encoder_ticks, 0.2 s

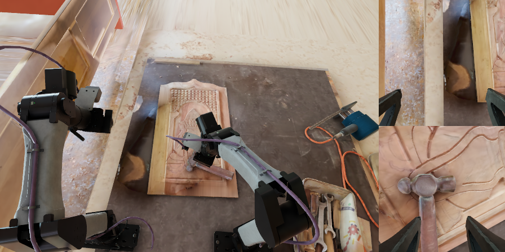R joints 28 87 60 -43 -2 -45, 294 -74 113, 28 17 -94, 92 -32 22, 49. L joints 12 75 91 -79 5 10, 276 274 307, 47 0 -88, 0 -100 0, 90. Camera -90 -30 874, 55 2 -83, 7 -100 3
2362,3043,2732,1554,2031,1533,49,2189,2896,3089,1145,2110,2167,90

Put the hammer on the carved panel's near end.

2360,3011,2776,1414,2030,1531,50,2189,2896,3089,1145,2110,2167,90
